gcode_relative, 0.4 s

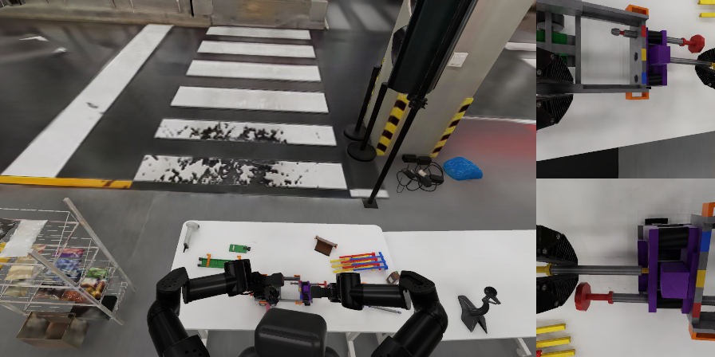R 418 -279 59, 38 -1 -93, 93 -4 38, 11. L 380 -9 87, -2 -51 -86, -100 4 0, 12. Camera -95 78 1398, 69 -4 -72, -2 -100 3

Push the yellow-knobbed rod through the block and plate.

T1 G91 G1 X-0.1 Y7.3 Z-0.6 A0.0 B0.0 C0.0 S0.0
T2 G91 G1 X0.0 Y0.0 Z0.0 A0.0 B0.0 C0.0 S0.0
